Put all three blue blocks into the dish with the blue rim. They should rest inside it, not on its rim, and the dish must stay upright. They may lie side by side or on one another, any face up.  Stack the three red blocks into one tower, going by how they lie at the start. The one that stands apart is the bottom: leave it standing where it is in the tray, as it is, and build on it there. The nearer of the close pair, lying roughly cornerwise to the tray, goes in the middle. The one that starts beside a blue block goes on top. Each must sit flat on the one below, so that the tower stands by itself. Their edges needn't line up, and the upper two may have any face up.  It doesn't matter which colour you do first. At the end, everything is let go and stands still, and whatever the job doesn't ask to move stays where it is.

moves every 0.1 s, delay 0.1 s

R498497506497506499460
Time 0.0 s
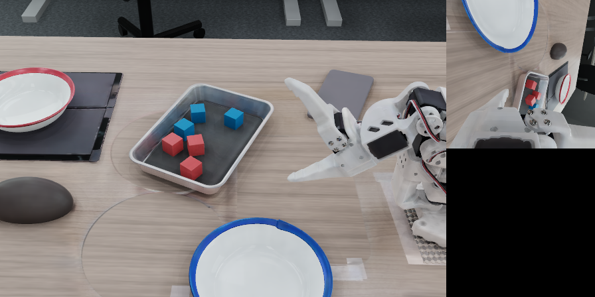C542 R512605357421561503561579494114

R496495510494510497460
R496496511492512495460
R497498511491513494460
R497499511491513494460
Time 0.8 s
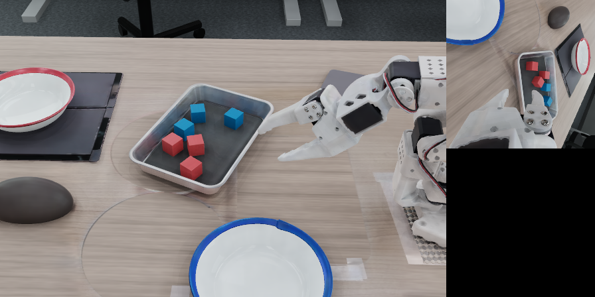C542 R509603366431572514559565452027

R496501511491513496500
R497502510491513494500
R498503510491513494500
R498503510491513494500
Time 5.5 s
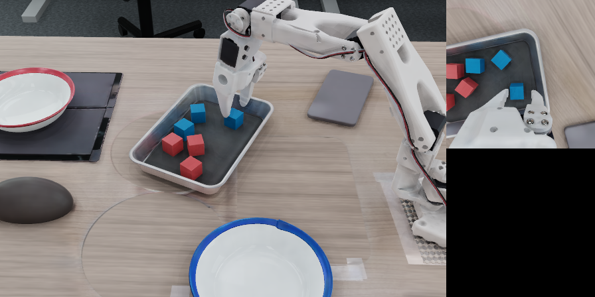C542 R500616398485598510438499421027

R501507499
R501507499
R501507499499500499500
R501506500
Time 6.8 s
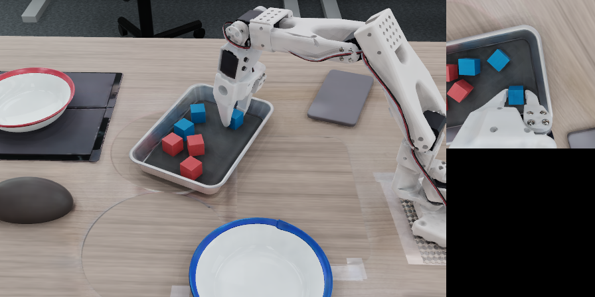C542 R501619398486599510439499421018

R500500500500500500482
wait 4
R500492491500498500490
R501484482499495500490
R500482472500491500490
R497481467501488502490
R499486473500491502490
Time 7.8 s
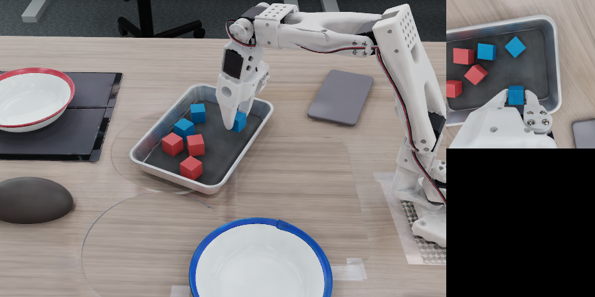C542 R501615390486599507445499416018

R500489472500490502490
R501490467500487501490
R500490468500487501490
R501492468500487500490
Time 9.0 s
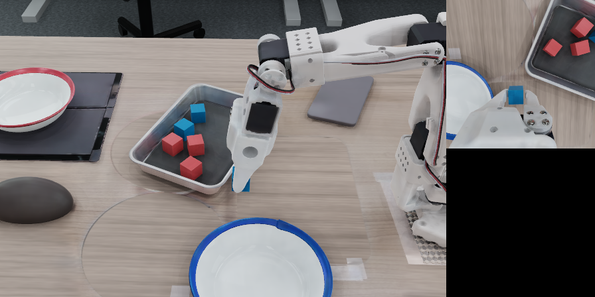C542 R501608354483599499495498400018

R502500477500489500490
R502501469500485500490
R501500476500489500490
R500502476500490500490
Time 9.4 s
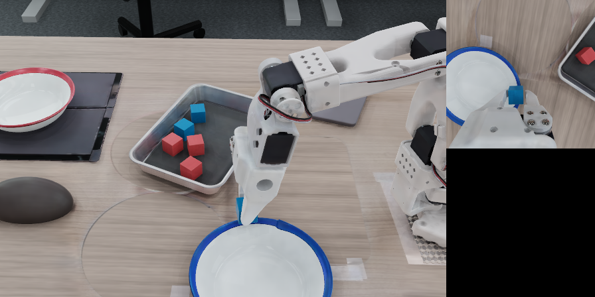C542 R501608343484599496514498401018

R499504468500487501490
R500503472500488501490
R501505478500490501490
R500508479500491501490
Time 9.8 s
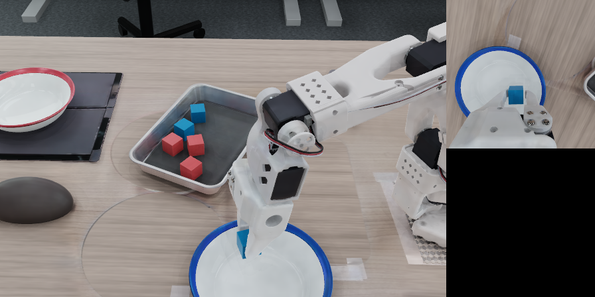C542 R501610333485599494529499404018

R501509480501492500490
R501507483500494500490
R500504489500496501490
R500505495
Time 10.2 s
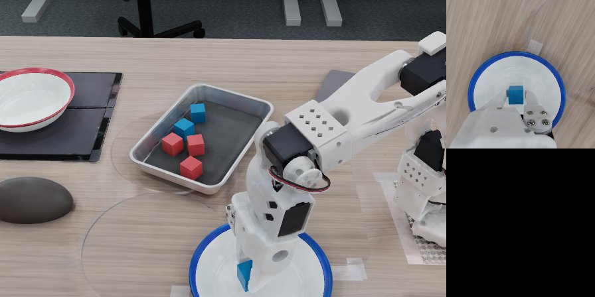C542 R501613327486599494537500407018

R500507498500499500490
R502508499
R502508499
R502508499
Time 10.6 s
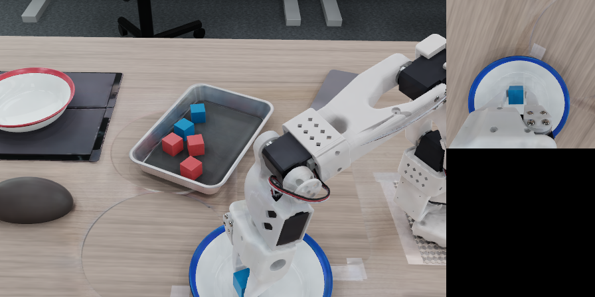C542 R500615326483598493538500407018

R502508499501499499490
R502507499
R501504499
hold
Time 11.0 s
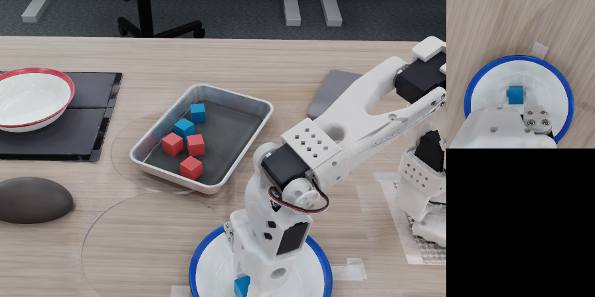C542 R501618326484599493538500407018

hold
hold
R501500499500500500514
R501500499500500500508
R500500500500500500505
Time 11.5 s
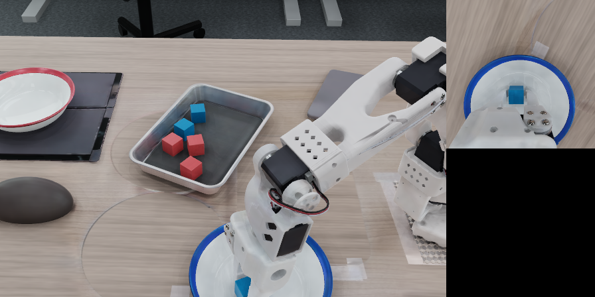C542 R501618326484599493538500408026

hold
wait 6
R500489499
R500477498499500501500
R497478513498508501500
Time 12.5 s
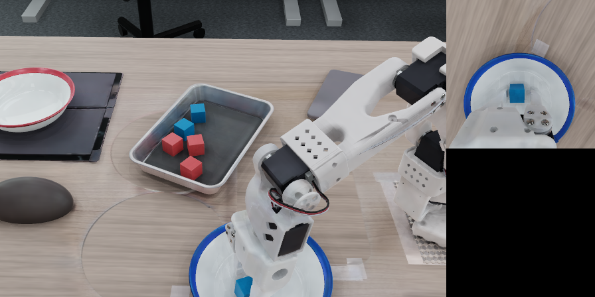C542 R502616326486599494538500408025

R492482526498515502500
R494490522499511501500
R493494520498511502500
R490494526498515503500
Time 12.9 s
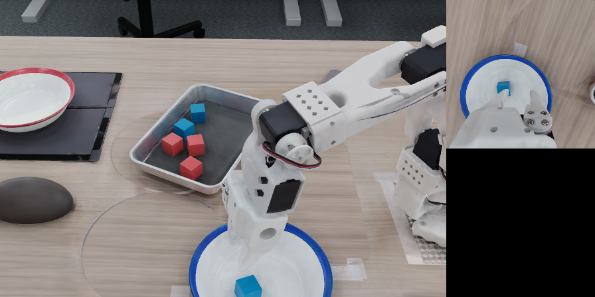C542 R499611332482598493526498403025

R488493532497518504500
R490494532498518504500
R489495533498519504500
R488496533498518505500
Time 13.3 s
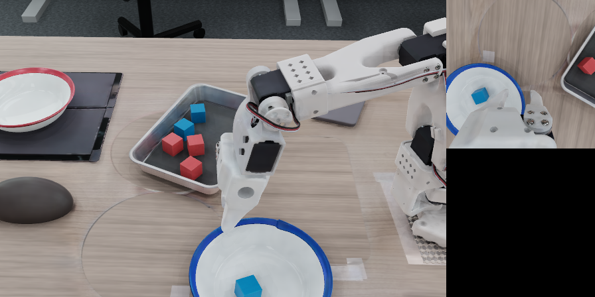C542 R496609346477597496499496400025

R487497535499518505500
R488498536499518505500
R488498536499519505500
R488499536499518504500
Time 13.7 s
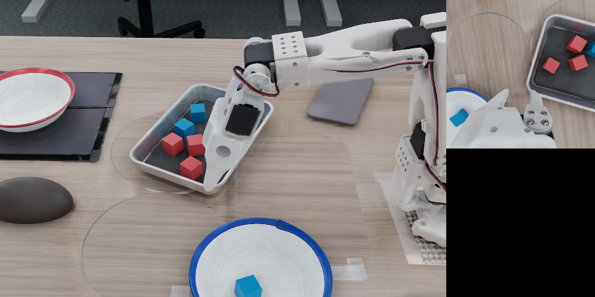C542 R492608358471596501478494403025

R492499524500511503500
R493500524500510503500
R490500531500514504500
R493500527500512503500
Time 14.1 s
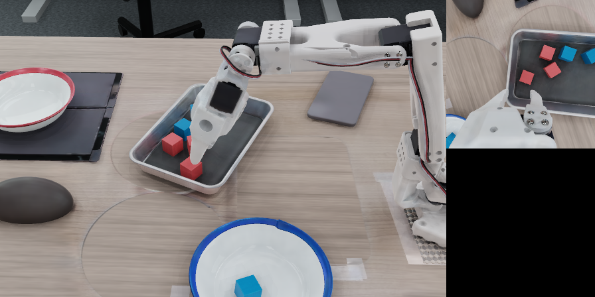C542 R489608369467594506462492408025

R494501526500511502500
R492502531500513503500
R494502529500512502500
R495503524500509501500
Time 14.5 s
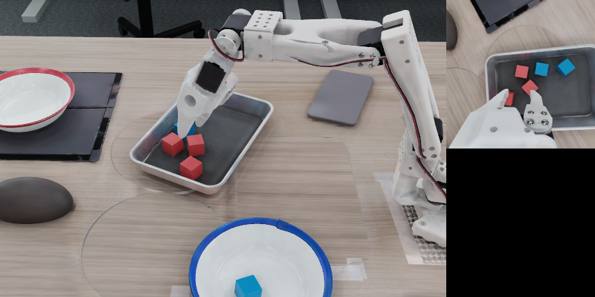C542 R485608380463592512448490415025

R496504521500507501500
R498504518500507501500
R499503515500506501500
R499502513500505500500
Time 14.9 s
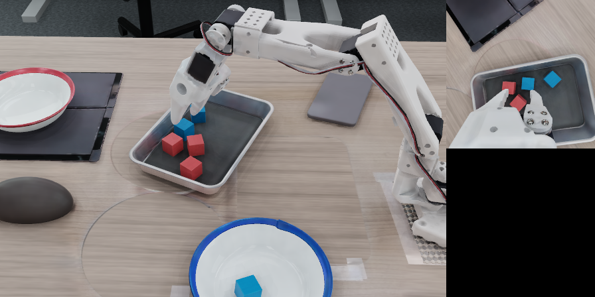C542 R483610387461591516440489420025

R500502510500504499500
R500501509500503500500
R501504506
R502506504
